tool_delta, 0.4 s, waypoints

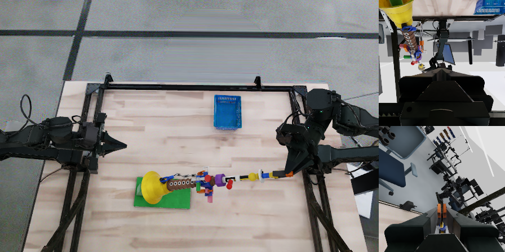R 260 681 182, -56 13 -82, -55 -79 26, 12. L -209 796 294, 97 23 -2, 2 0 100, 0. Camera 1045, 0 91 42, 100 0 0

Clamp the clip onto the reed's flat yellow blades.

R500499499499500498514 L500499500500500500500
